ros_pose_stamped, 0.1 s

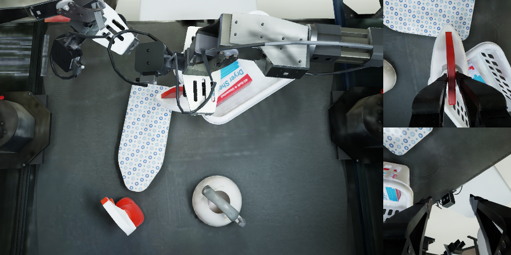R -172 -140 188, -19 18 -96, -69 -73 0, 50. L -41 2 209, -1 -26 -97, -100 -1 2, 10. Camera 146 5 773, -19 0 -98, 1 100 -1
right_pose: {position: {x: -0.1723, y: -0.1395, z: 0.1876}, orientation: {x: -0.921, y: 0.366, z: 0.123, w: 0.050}}
right_gripper: {position: 0.0495}
left_pose: {position: {x: -0.0413, y: 0.0020, z: 0.2090}, orientation: {x: 0.706, y: -0.696, z: 0.088, w: 0.097}}
left_gripper: {position: 0.0101}

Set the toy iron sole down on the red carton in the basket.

right_pose: {position: {x: -0.1725, y: -0.1395, z: 0.1878}, orientation: {x: -0.921, y: 0.367, z: 0.124, w: 0.050}}
right_gripper: {position: 0.0497}
left_pose: {position: {x: -0.0607, y: 0.0276, z: 0.2158}, orientation: {x: 0.745, y: -0.653, z: 0.104, w: 0.092}}
left_gripper: {position: 0.0000}
